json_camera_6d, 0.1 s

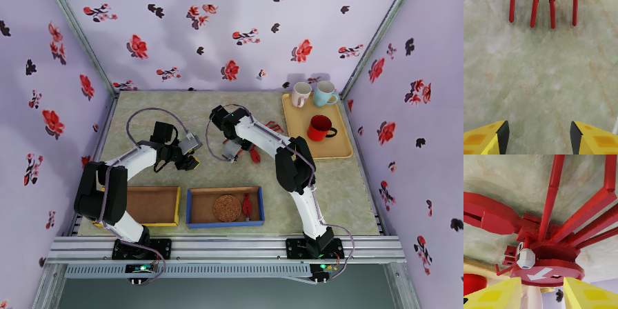R 56 -56 1031, 30 12 95, -79 -52 32, 30. L -149 10 1010, 60 12 80, 48 74 -47, 46. Camera 949, 1 -51 -86
{"right": {"position": [0.056, -0.056, 1.031], "rotation": [-0.533, 0.844, 0.065, -0.791, -0.524, 0.315], "gripper": 0.030}, "left": {"position": [-0.149, 0.010, 1.010], "rotation": [0.644, -0.660, -0.386, 0.480, 0.742, -0.467], "gripper": 0.046}}

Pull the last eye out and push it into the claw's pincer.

{"right": {"position": [0.061, -0.053, 1.032], "rotation": [-0.536, 0.842, 0.064, -0.791, -0.527, 0.310], "gripper": 0.030}, "left": {"position": [-0.147, 0.000, 1.009], "rotation": [0.638, -0.650, -0.413, 0.481, 0.755, -0.446], "gripper": 0.046}}
